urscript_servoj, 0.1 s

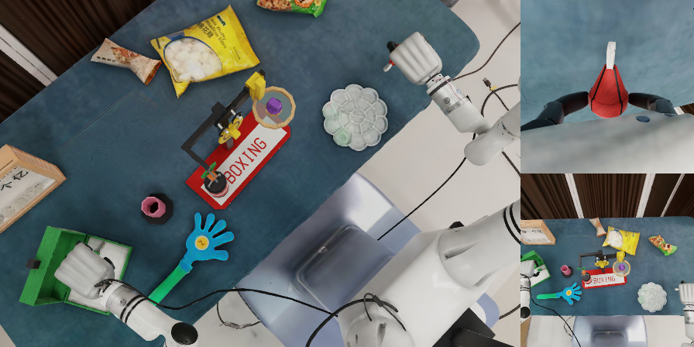R joints 22 -91 -10 -76 -56 96 -59, 367 -450 68, 38 -40 -84, 93 17 34, 43, tips 0 96 124, -12 134 148, -18 69 92, -34 75 80, -51 77 69. L joints -27 -87 -30 -71 47 49 46, 501 418 83, 28 -15 -95, 95 17 26, 29, tips -1 97 119, 17 124 146, 20 69 88, 37 74 78, 53 77 69. Camera 256 158 1052, 13 -14 -98, -69 -73 1
servoj([0.3890, -1.5804, -0.1814, -1.3277, -0.9846, 1.6759, -1.0288]) # right
rq_move(150) # right
set_thumb([0.000, 0.096, 0.124]) # right
set_index([-0.012, 0.134, 0.148]) # right
set_middle([-0.018, 0.069, 0.092]) # right
set_ring([-0.034, 0.075, 0.080]) # right
set_little([-0.051, 0.077, 0.069]) # right
servoj([-0.4688, -1.5238, -0.5248, -1.2438, 0.8174, 0.8610, 0.8032]) # left
rq_move(184) # left
set_thumb([-0.001, 0.097, 0.119]) # left
set_index([0.017, 0.124, 0.146]) # left
set_middle([0.020, 0.069, 0.088]) # left
set_ring([0.037, 0.074, 0.078]) # left
set_little([0.053, 0.077, 0.069]) # left

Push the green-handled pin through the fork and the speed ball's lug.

rq_move(255) # right
servoj([-0.4811, -1.5299, -0.5372, -1.2081, 0.7902, 0.8381, 0.7938]) # left
rq_move(192) # left
set_thumb([-0.001, 0.096, 0.120]) # left
